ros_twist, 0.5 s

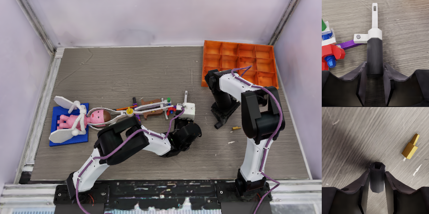R 297 -265 26, -7 -38 -92, -76 -58 29, 25. L 322 -100 24, 95 -13 -27, -14 -99 -1, 24. Camera -162 -9 962, 49 1 -87, -1 -100 -2

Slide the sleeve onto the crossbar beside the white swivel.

right_twist: {linear: {x: -0.007, y: -0.006, z: 0.002}, angular: {x: 0.42, y: -0.51, z: 0.00}}
right_gripper: {position: 0.019}
left_twist: {linear: {x: 0.000, y: 0.000, z: 0.000}, angular: {x: 0.00, y: 0.00, z: 0.00}}
left_gripper: {position: 0.020}
